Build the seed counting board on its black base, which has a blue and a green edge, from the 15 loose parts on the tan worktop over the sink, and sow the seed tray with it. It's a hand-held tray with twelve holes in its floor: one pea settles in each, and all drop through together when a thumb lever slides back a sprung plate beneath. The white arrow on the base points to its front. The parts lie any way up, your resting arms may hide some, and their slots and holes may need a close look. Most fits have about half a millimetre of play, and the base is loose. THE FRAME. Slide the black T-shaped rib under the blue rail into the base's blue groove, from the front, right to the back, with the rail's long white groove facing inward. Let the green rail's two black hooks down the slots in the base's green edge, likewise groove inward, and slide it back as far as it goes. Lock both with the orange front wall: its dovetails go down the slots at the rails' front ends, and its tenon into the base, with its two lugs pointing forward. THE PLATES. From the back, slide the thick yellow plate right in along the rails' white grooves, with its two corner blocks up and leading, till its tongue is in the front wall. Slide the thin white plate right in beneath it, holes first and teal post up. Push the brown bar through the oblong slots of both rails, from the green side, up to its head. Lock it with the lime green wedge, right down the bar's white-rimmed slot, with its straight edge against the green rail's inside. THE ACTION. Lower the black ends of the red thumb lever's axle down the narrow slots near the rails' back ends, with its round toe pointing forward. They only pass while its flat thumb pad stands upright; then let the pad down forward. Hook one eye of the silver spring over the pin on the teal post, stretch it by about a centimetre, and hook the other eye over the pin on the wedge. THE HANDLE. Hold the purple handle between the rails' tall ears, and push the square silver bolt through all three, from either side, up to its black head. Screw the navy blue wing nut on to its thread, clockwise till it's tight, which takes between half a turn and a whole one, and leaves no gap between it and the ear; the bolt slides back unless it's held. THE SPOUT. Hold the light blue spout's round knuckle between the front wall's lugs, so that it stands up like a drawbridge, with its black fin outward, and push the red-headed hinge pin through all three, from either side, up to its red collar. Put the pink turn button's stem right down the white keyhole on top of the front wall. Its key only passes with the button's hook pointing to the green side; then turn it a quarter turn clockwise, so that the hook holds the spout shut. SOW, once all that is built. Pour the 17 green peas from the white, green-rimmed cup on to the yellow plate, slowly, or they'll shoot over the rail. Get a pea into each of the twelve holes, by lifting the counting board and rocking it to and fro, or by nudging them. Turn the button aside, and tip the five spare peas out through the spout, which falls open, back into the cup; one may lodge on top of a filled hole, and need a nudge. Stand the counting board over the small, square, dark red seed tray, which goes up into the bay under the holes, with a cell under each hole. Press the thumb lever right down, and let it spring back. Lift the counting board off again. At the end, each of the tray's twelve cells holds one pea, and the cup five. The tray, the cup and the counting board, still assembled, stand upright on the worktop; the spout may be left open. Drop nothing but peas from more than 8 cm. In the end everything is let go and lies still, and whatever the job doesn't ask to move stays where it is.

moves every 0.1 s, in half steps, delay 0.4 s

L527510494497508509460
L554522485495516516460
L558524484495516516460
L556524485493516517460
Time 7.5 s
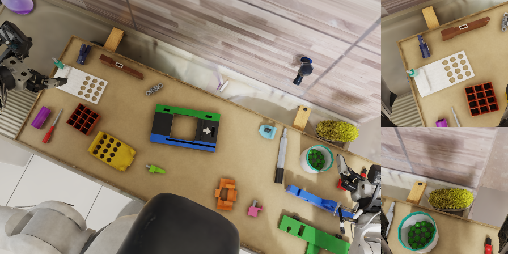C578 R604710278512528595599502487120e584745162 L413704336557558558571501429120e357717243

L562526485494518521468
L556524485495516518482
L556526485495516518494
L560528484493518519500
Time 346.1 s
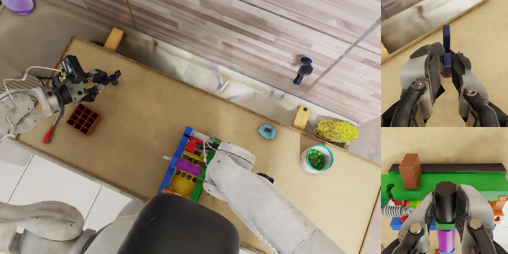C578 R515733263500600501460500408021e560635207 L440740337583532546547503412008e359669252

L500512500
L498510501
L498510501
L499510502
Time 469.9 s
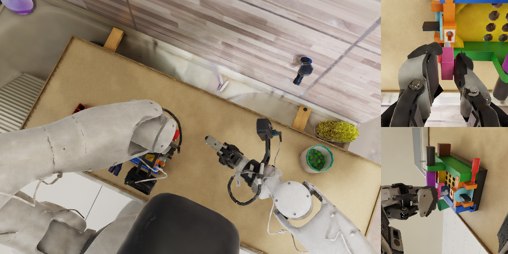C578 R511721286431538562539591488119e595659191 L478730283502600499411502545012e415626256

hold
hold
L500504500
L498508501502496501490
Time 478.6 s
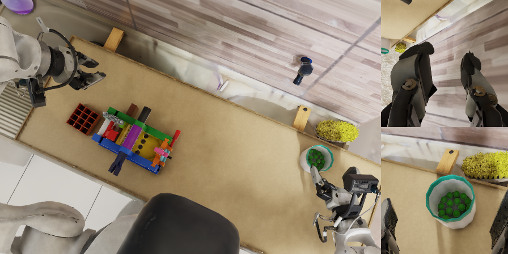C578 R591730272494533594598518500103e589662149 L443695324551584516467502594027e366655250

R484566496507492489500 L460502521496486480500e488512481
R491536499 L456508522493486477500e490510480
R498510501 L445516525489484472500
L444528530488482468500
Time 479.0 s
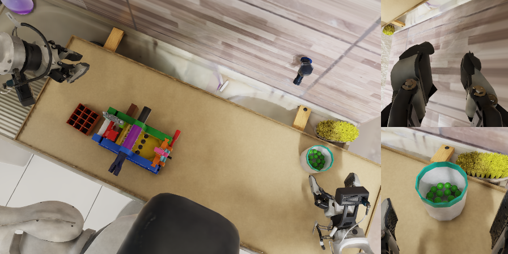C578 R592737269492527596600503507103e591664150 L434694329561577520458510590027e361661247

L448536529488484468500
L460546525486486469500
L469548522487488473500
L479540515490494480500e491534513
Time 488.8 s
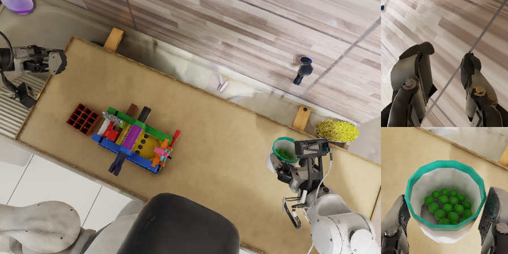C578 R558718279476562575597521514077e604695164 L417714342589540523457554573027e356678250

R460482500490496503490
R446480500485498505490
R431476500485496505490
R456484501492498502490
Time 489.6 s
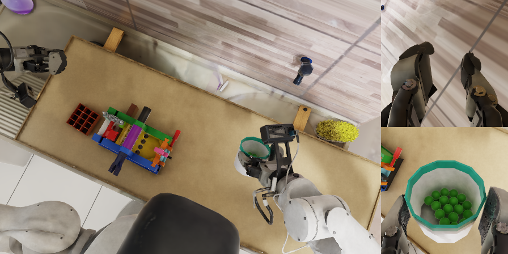C578 R536711278469574560595530513077e605683184 L417714342589540523457554573027e356678250

R458490500492498502490
R441490499487500506490e475458541
R426488498487496506490e467448548
R461492502492500500490
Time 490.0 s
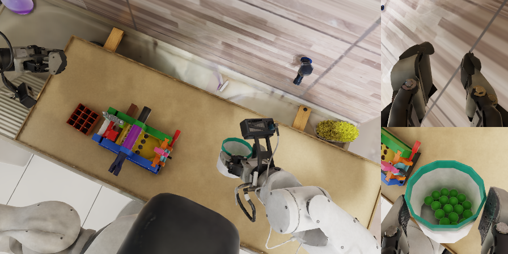C578 R524708278466578553594533512077e602677195 L417714342589540523457554573027e356678250

R458496500492500500490
R441496497489498504490
R425496496489496505490e461460543
R456498499493498504490e471460515
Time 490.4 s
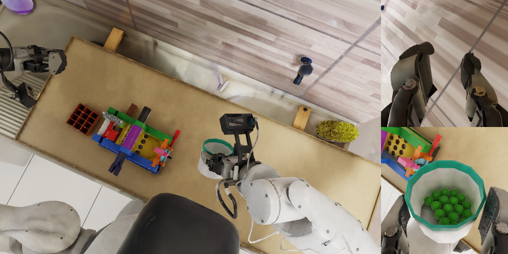C578 R513707277462581546592537511077e598670203 L417714342589540523457554573027e356678250

R461504502494500500490
R444506501492500500490
R427510493490496503490
R455506497495498504490e468466512
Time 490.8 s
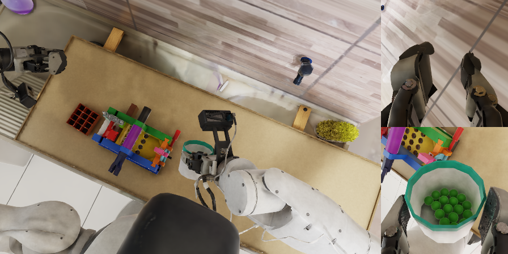C578 R501706276459583539591540509077e592665211 L417714342589540523457554573027e356678250

R458514498494500502490e466462506
R453520502496502499490
R435528493494498500490
R459518496e466476513
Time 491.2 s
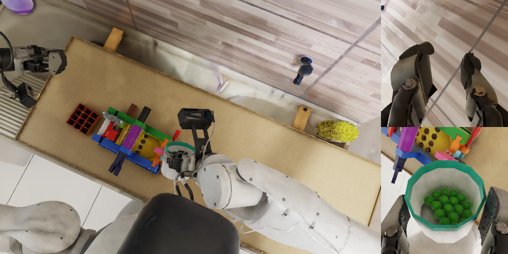C578 R490707275458584534590542508077e585661218 L417714342589540523457554573027e356678250

R463526495e466470504
R463538501500502500490
R453548491
R469534493e465480509
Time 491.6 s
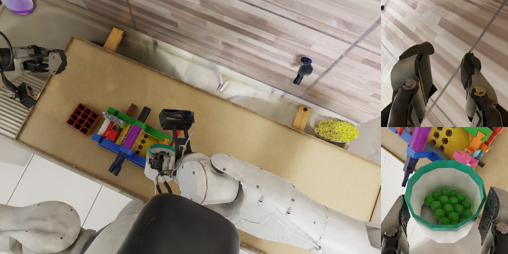C578 R479712275457585530590543507077e578657223 L417714342589540523457554573027e356678250

R479530492e465470496
R487530500499502498490
R486532496
R488526495e477484501
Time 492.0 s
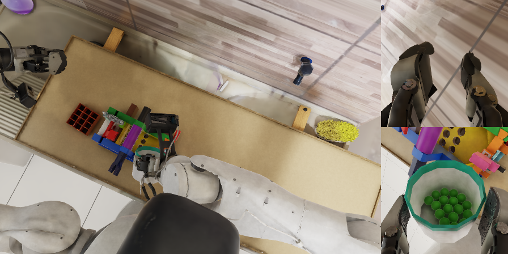C578 R471718274456585530589544507077e571655226 L417714342589540523457554573027e356678250

R491522497e475478493
R496518501
R496514499
R495512497
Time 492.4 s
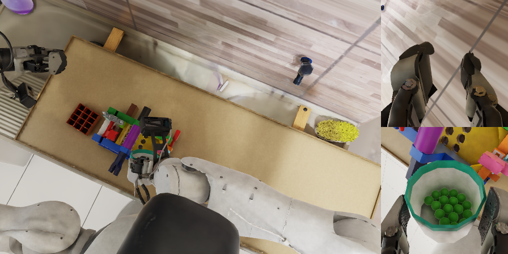C578 R467724273456585529589545506077e566651227 L417714342589540523457554573027e356678250

R495512497e485490498
R493512498e482488497
R498510499
R499506498
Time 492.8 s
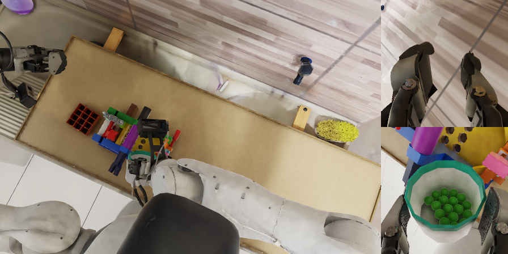C578 R466727273456585530590544506077e563649227 L417714342589540523457554573027e356678250

hold
hold
hold
R501498504482498503490
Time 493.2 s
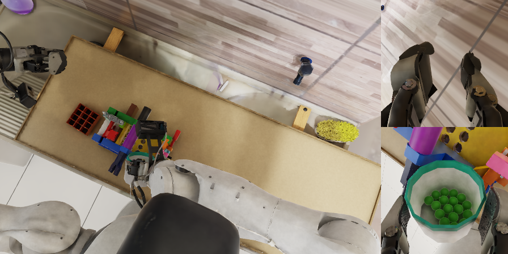C578 R465729273456585529590544506077e561648227 L417714342589540523457554573027e356678250

R502494506466498506490
R503488518465502509490
R501490516465502509490
R503492518466502506490
R503492518468502506490
R499498496482502503490
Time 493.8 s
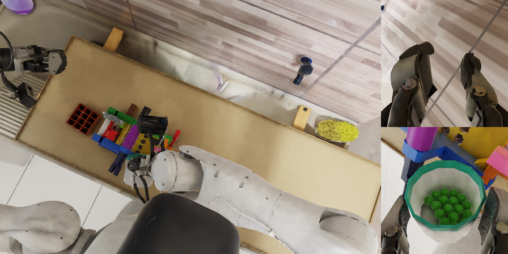C578 R465728273453587515588547501077e561650229 L417714342589540522457554573027e356678250

R495504476e497488490
R493504464e499480484
R499500484
R503498503
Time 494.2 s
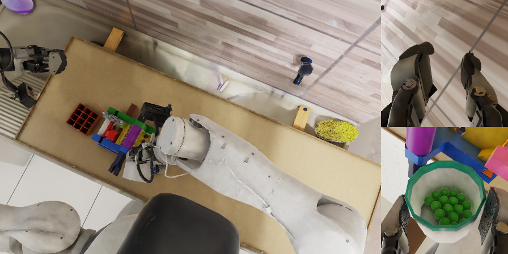C578 R465727275449586495586550489077e559653233 L417714342589540522457554573027e356678250

R505496517
R504496520
R503498516
R502498514
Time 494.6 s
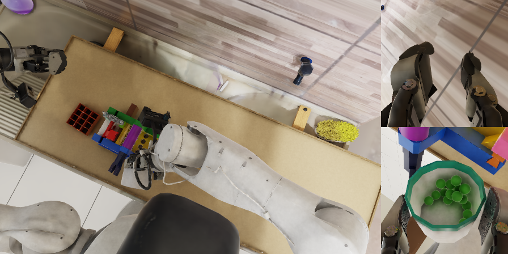C578 R464727270449586494586550488077e558652232 L417714342589540522457554573027e356678250

R502498514
R502498514e491494499
R503500510e491492497
R502500506
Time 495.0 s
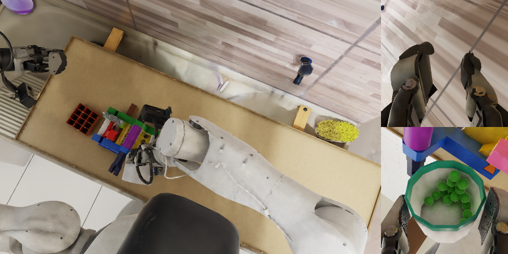C578 R465727273449586494586550488077e557652232 L417714342589540522457554573027e356678250

hold
hold
hold
hold
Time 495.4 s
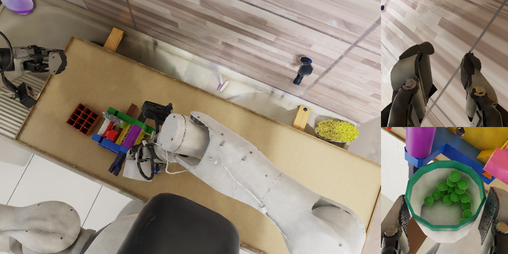C578 R465727275449586494586550488077e556651232 L417714342589540522457554573027e356678250

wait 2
R501498502498500501490
R501498502496500501490
R501500502496500501490
R502502501494500502490
R501500502494500502490
R501498502494500502490
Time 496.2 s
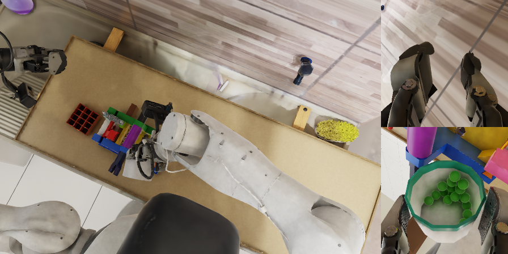C578 R465726275449586493586550488077e556651232 L417714342589540522457554573027e356678250

R501498502494500502490
R501500504494500500490
R501500502494500500490
R501500502494500502490
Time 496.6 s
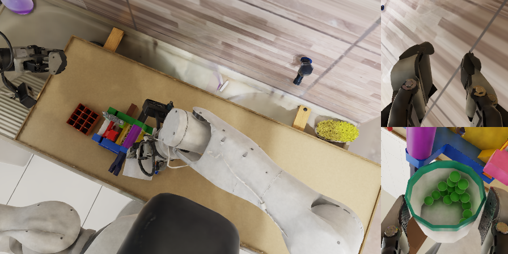C578 R465726276448585491585551486077e556652233 L417714342589540522457554573027e356678250

R502500501494502502490
R501500502494500502490
R501498502494500502490
R501498502494500502490e490498501
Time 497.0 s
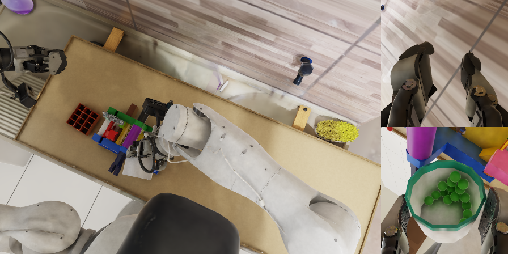C578 R465726276448584488585550485077e555653234 L417714342589540522457554573027e356678250

R501498502494500500490e490498501
R501498504494500500490
R501498504492500502490
R501500502492500502490
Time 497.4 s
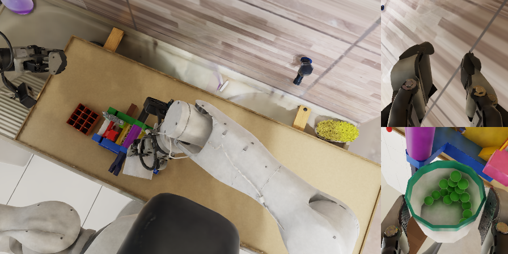C578 R465726276447583485584551483077e555654235 L417714342589540522457554573027e356678250

R501500502492500502490
R501498502492500500490
R501498504490500501490
R501498504490500503490
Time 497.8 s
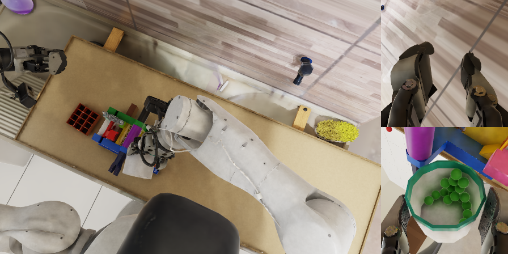C578 R466726277446582482584551481077e553654236 L417714342589540522457554573027e356678250

R502498506488502502490
R502498506486500502490
R502498506485500505490
R502496506484500503490
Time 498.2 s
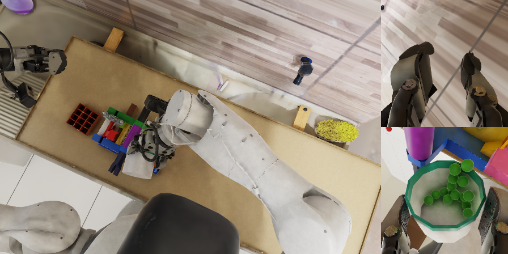C578 R466725277445581477584550478077e552656237 L417714342589540522457554573027e356678250

R501498504490500501490e487504506
hold
hold
hold
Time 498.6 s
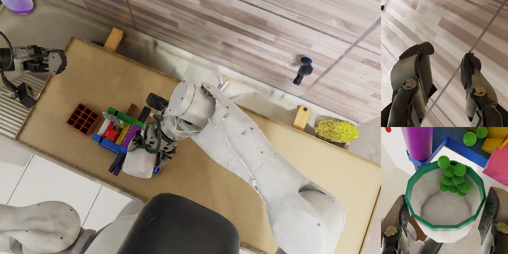C578 R466725278444577469583550473077e550658239 L417714342589540522457554573027e356678250

hold
hold
hold
hold
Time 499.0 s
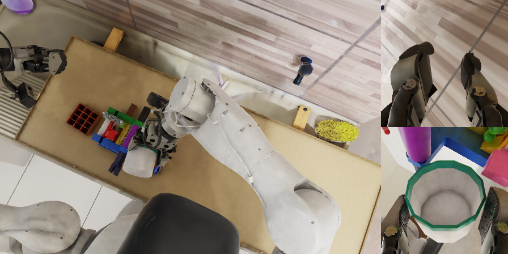C578 R466725278444576467583549472077e549659240 L417714342589540522457554573027e356678250

hold
hold
hold
hold
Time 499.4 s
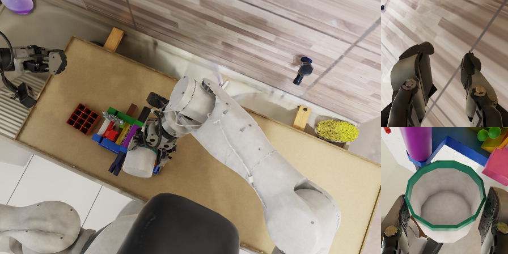C578 R466725278444576467582549472077e549659240 L417714342589540522457554573027e356678250

hold
hold
hold
hold
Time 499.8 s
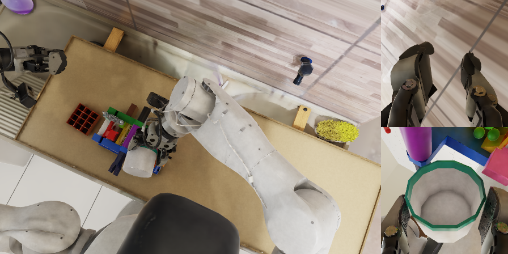C578 R466725278444576467582549472077e549659240 L417714342589540522457554573027e356678250

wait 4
R500480500 L519502480494498514518
R500460500 L539504457490494528518
R510440505511498503490 L548498445490496530512
R520432504520496504490 L548500445490498530500
R520450502515496502490 L532500463493500519500
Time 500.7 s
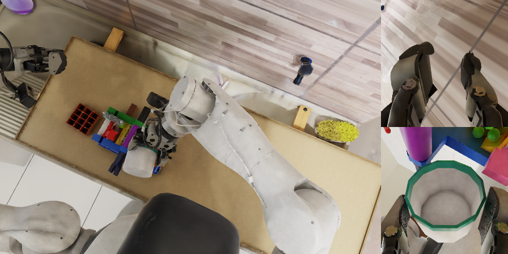C578 R466724278444576467582549472077e549658240 L417714341588543523455554571030e356677249

R523476501520494502490 L534500460494498521500
R535490504527490506490 L540506452490494530500
R528492502518494505490 L532500463495500518500
R525500501518494505490 L531502465493500519500
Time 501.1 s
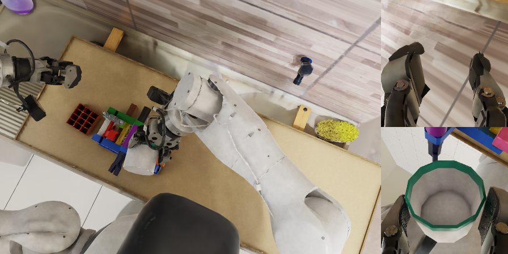C578 R468713279443577471582552477077e551654236 L425715332576561522442549566045e356671242

R534504500527490506490 L536508455488494529500
R525500501518496503490 L533502465495500518500e508480506
R525502499518496503490 L533502465495502518500e510480512
R534510500529490506490 L536508455490496528500
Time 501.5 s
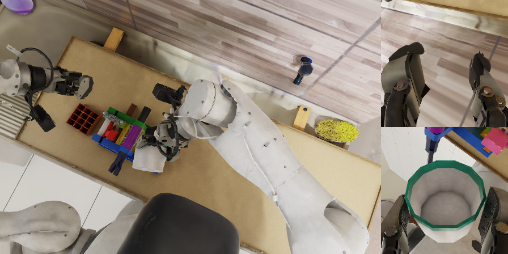C578 R474712279442579480581558489077e558651231 L432716325565573520433542561045e357668241

R527504500518494505490 L531504465493500519500
R527508498516494504490 L533506465493500519500
R534514502526492504490 L538510455490494528500
R526508502518496503490 L532506463493500517500e521472527
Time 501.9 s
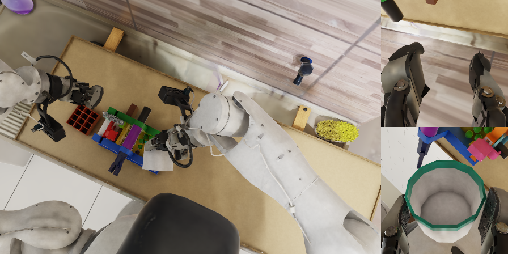C578 R479713280440579490579561504077e565650227 L438717317550585517424534556045e358665243

R525510501518494505490e538516480 L531508465493502519500e536446520
R534516502529490506490e550522472 L536512455490496530500
R525512499516496505490 L529512466494500521500
R522514497514496504490 L525514471495500518500
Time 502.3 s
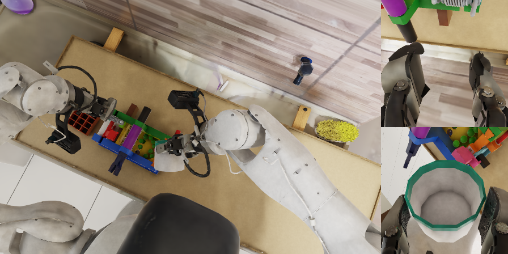C578 R485715280437578499577562517077e573651221 L445718309536592513418525552045e362663251

R525518501520492504490 L527512466492496521500
R527518500518494505490 L527512465493498523500e569434514
R519522500514496504490 L521516475495498518500e558452511
R515524500509498503490 L516516485498498513500
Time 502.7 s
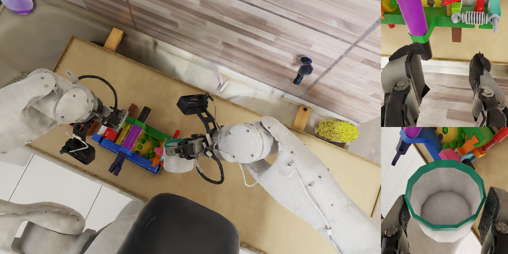C578 R491717281435575507574561530077e580654217 L451720302522597508414516549045e370651255

R512524498507498502490 L512514486497500509500
R508518500506498500490 L511512488496500507500
R506514498504498501490 L508510491498500507500
R506512498 L506508494500500506500
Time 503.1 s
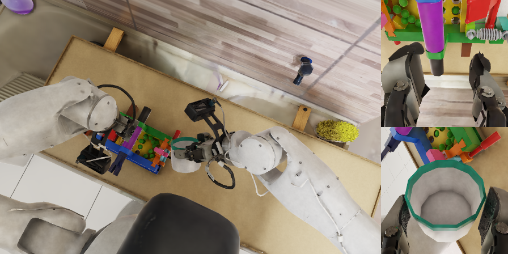C578 R495721281432572514570558541077e585657214 L456722296509599504412506546045e381641258

R506512500502500501490 L506506494
R504510501504500501490 L506506494499498504500
R504508499504500501490 L506506492e523484499
R504508499504498501490 L505506494499500504500
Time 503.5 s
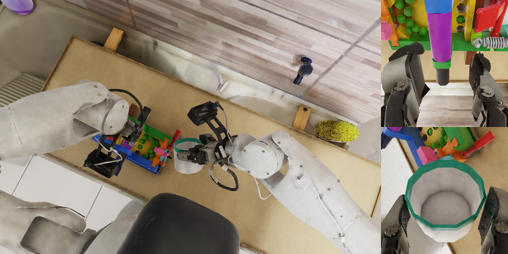C578 R497725281432571515569557544077e587659213 L458724293504600502411503546045e387638260

R504506501 L501504498
R502504499
hold
hold
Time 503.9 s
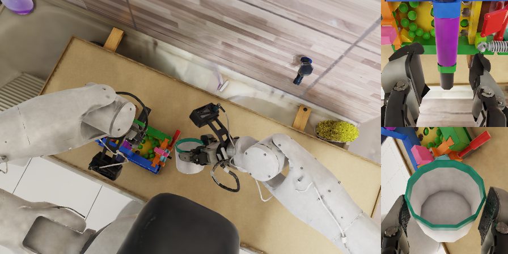C578 R497727281431571517569556546077e588660212 L459726292502600501411501545045e390636260

hold
L500518500
L500534500
L496536495
L497530497
L497518497
